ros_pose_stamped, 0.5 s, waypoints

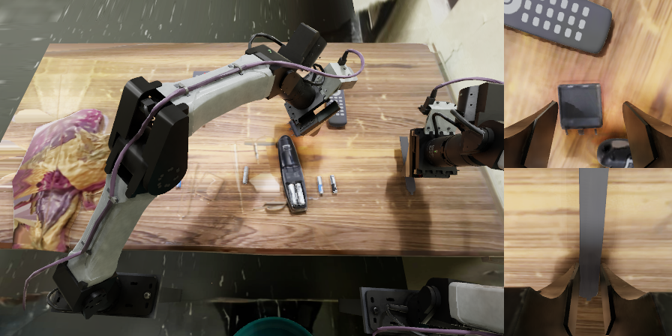R 291 -336 32, 43 4 -90, 3 -100 -3, 21. L 420 -109 38, 19 -60 -77, -94 -33 2, 71. Camera 8 0 594, 44 5 -90, 6 -100 -2
right_pose: {position: {x: 0.2910, y: -0.3357, z: 0.0316}, orientation: {x: -0.976, y: -0.011, z: -0.218, w: 0.020}}
right_gripper: {position: 0.0212}
left_pose: {position: {x: 0.4195, y: -0.1088, z: 0.0382}, orientation: {x: 0.771, y: -0.541, z: 0.268, w: 0.203}}
left_gripper: {position: 0.0709}

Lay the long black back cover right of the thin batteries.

right_pose: {position: {x: 0.2688, y: -0.3391, z: 0.0110}, orientation: {x: -0.984, y: -0.015, z: -0.179, w: 0.011}}
right_gripper: {position: 0.0000}
left_pose: {position: {x: 0.4351, y: -0.1135, z: 0.0422}, orientation: {x: 0.771, y: -0.527, z: 0.302, w: 0.192}}
left_gripper: {position: 0.0717}
